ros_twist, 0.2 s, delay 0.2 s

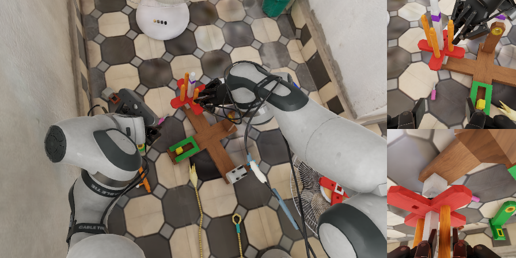R 666 -49 164, 32 63 -71, -89 45 0, 25. L 565 134 270, 31 -50 -81, -85 -53 0, 59. Camera 308 115 1003, 27 -14 -95, -21 -97 8

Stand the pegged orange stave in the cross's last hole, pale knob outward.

right_twist: {linear: {x: -0.045, y: -0.089, z: 0.091}, angular: {x: -0.16, y: -0.25, z: 0.30}}
right_gripper: {position: 0.026}
left_twist: {linear: {x: -0.082, y: 0.038, z: -0.104}, angular: {x: 0.10, y: 0.64, z: 0.52}}
left_gripper: {position: 0.038}
